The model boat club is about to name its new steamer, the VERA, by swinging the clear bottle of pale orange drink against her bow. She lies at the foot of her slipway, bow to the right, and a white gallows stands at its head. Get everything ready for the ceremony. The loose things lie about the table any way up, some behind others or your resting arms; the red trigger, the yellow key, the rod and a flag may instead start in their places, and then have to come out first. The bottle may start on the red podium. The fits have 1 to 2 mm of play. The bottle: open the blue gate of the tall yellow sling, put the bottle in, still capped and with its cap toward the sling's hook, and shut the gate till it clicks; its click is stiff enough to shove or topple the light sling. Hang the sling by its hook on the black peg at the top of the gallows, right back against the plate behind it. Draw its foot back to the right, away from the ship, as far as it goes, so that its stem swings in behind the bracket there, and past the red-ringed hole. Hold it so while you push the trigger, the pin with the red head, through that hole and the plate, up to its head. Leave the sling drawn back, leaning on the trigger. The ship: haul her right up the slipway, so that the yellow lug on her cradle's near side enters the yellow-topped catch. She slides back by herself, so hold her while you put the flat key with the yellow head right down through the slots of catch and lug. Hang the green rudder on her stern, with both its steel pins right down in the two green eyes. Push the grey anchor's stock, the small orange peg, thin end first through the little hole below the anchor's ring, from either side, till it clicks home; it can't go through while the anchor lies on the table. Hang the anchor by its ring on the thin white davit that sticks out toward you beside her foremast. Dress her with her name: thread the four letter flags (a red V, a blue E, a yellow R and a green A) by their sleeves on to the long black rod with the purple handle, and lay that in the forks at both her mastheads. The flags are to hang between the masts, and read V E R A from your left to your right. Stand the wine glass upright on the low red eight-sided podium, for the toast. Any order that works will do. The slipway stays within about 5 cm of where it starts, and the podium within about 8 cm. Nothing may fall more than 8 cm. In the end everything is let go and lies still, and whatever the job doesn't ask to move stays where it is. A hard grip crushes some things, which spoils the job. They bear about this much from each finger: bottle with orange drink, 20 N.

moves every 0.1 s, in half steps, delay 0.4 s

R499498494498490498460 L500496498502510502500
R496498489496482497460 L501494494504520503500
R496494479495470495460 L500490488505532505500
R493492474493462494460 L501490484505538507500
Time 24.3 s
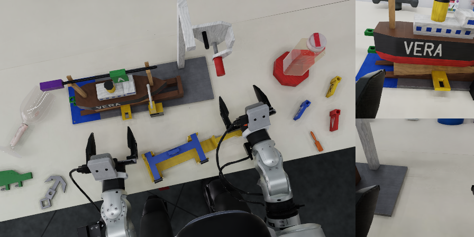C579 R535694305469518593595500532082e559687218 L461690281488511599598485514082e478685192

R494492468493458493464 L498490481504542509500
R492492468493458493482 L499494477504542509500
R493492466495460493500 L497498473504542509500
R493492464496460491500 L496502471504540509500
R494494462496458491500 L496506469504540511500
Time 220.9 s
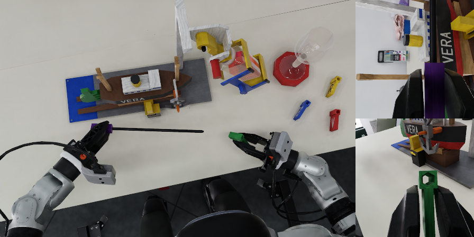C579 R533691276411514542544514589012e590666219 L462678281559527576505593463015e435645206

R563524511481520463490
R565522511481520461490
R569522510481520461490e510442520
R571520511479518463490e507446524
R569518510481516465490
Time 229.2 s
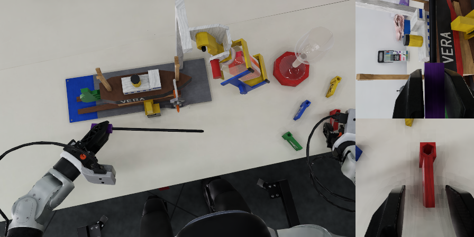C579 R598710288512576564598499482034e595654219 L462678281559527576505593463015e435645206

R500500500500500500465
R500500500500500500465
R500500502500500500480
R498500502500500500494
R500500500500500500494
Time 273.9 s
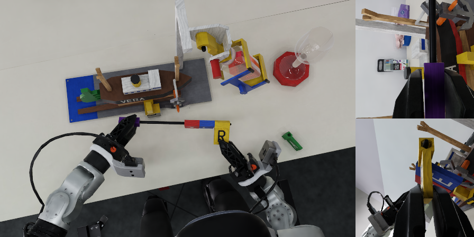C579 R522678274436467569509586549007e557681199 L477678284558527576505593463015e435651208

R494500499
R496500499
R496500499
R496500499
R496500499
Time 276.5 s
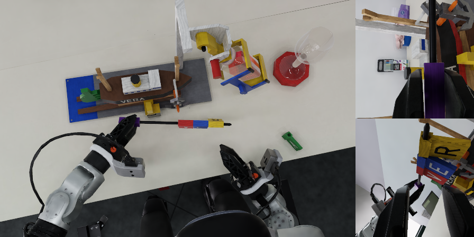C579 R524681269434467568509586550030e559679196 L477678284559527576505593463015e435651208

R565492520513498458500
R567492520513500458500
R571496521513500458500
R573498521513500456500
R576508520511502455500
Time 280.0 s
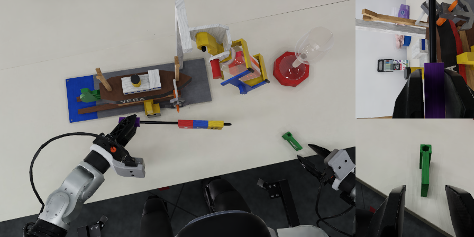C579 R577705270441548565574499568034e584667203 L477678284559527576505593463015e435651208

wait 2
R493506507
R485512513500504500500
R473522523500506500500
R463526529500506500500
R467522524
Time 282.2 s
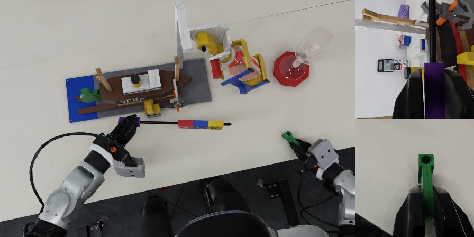C579 R571710277446549568577498563007e582671205 L477678284559527576505593463015e435651208

R502458502
R501452504
R501468504
R501482504
R503492505
R504494503
R504496503
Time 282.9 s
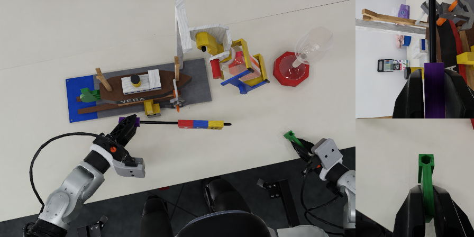C579 R571704276445550567577499564007e584668204 L477678284559527576505593463015e435651208

R504496503
R504498501
hold
hold
hold
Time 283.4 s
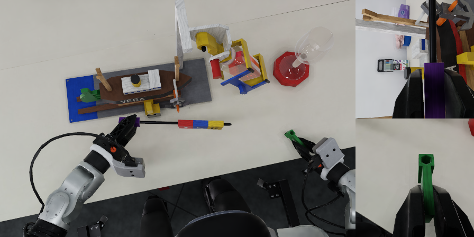C579 R570703277445550568577498563007e584667203 L477678284559527576505593463015e435651208

hold
R492496500496500509494 L501520486500490498490
R481490502492502519494 L502540472503480496490
R469486502487504532494 L505550458504474499490
R458480504485502542494 L506544452508474502490
R454478503484502546494 L505536446505474505490
R455480501484502548494 L502530441501474506490
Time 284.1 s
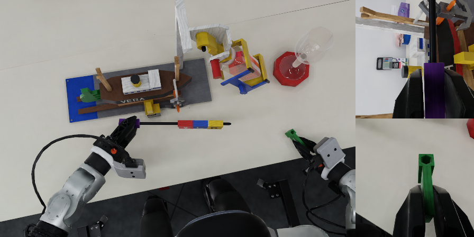C579 R570702277445549568578500563007e584667204 L477680283556527578508592463015e436652206

R455480501484504548494 L504512462499484504490
R455482501484504548494 L505500485502494502490
R453482499482504547494 L507496497
R453484499484504548494 L507502495
R453484499484504548494 L507502493
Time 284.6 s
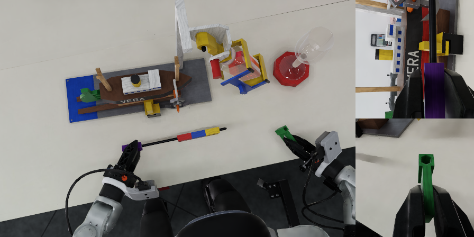C579 R563698278434537565575529559007e584668205 L476690272538527588514593465015e438655198

R455484499484504546494 L507502495
R458484497484502546494 L505502495
R456484497484502548494 L503502496
R456484497484502548494
R456486497482504547494
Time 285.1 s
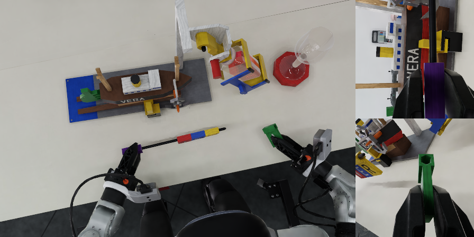C579 R555694278427520565562560551007e582671206 L476690271536527589514593466015e439655196

R456486497484502548494
R454484495484502548494
R456486495484502546494
R460488494486500540494
R464488497489498532494
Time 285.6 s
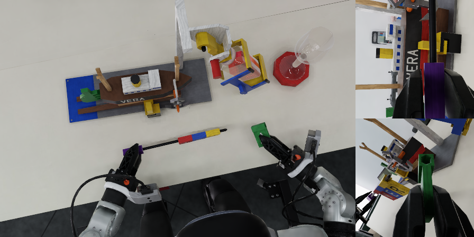C579 R547691278426502567539582541007e578675206 L477690271537527589514593466015e439655196

R474492497494498521494
R476494495494498517494
R476494495494498519494
R474492497494498521494
R472490496494498521494 Le504506493
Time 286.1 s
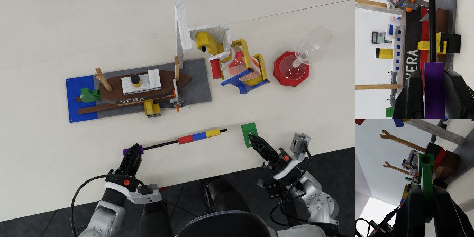C579 R540688278429488570516593532007e572679205 L477690271537527589514593466015e439655196

R472492496494498521494 Le504506493
R476492495494498517494
R482494496498496510494
R487494495501496506494
R487494495501496504494
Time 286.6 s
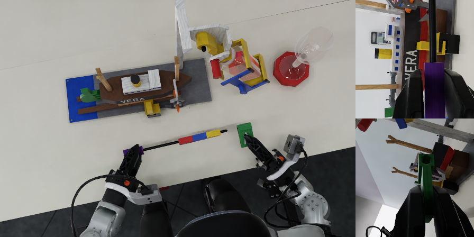C579 R537688277432483571506596528007e570680204 L477690270537527589514593466015e439656196

R487496495501496504494
R486496497501496504494
R488496498
R492496498
R496498499
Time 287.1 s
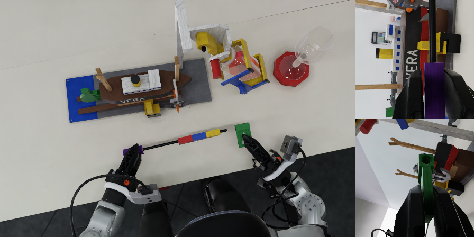C579 R536687277433481572502596526007e568680204 L477690270537527589514593466015e439656195

hold
hold
hold
hold
R496500499
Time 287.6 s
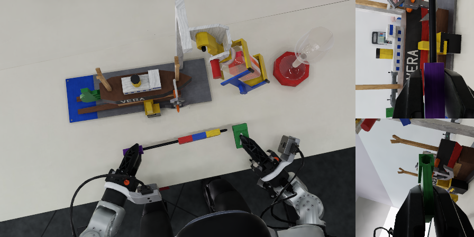C579 R535687277432480571500596527007e568680204 L477690271537527589514593466015e439656195

R492500500498498498494
R488500500
R486500497
R492500498
hold
R498502500
R498502500
R496500499
R494500499
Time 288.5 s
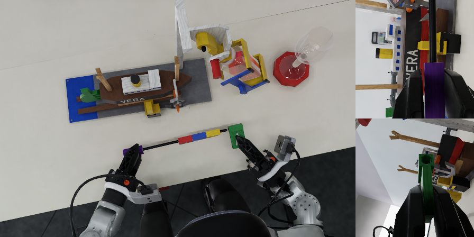C579 R532686277431481570500596526007e567681204 L477690270537527589514593466015e439656195

R492500498
R492502498
R491502496
R487502495
R485500495
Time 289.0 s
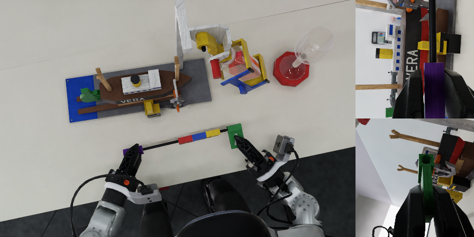C579 R532686277431481570500596527007e567681204 L477690270537527589514593466015e439656195

R482500496
R484500497
R485502495
R485502495
R485500495
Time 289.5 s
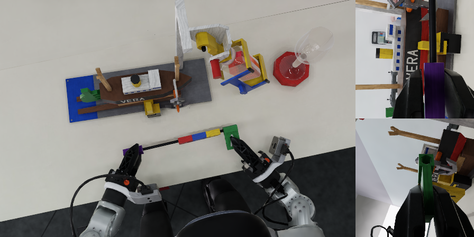C579 R529687276431481570500596526007e565681203 L477690271537527589514593466015e439656195

R485500495
R482500496
R484500497
R483500494
R483500494
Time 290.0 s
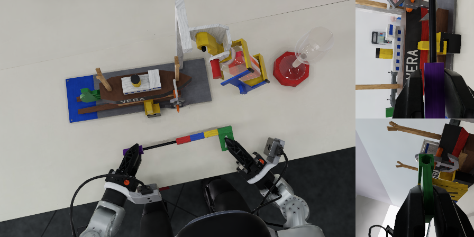C579 R526687275431481570500596527007e563681202 L477690271537527589514593466015e439656195

R483500494
R483502494
R483500494
R483500494
R483500494
